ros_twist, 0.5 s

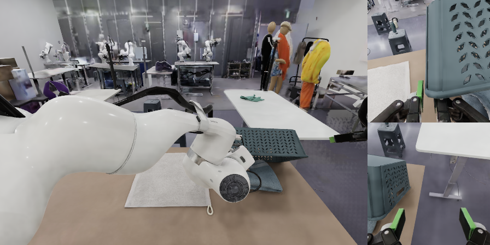R 517 -653 240, 78 6 -62, 12 -99 5, 83. L 540 -207 137, 91 -12 -41, -16 -99 -7, 14. Camera -65 -57 582, 90 2 -43, 2 -100 0

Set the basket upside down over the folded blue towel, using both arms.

right_twist: {linear: {x: -0.006, y: -0.012, z: 0.020}, angular: {x: 0.00, y: 0.00, z: 0.00}}
right_gripper: {position: 0.084}
left_twist: {linear: {x: -0.099, y: 0.002, z: -0.071}, angular: {x: 0.00, y: -0.12, z: 0.00}}
left_gripper: {position: 0.014}
